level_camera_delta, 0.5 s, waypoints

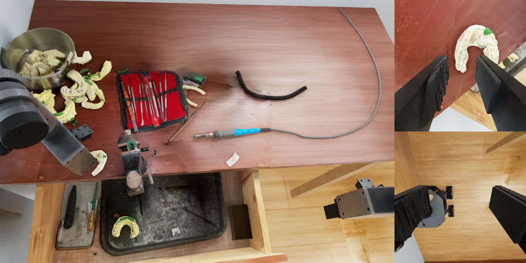R 390 567 80, 0 100 1, 100 0 5, 72. L -220 590 198, 3 100 3, 73 0 -68, 32. Camera 623, 8 90 42, 100 -9 0

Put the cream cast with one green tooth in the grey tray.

L500521500500500500494
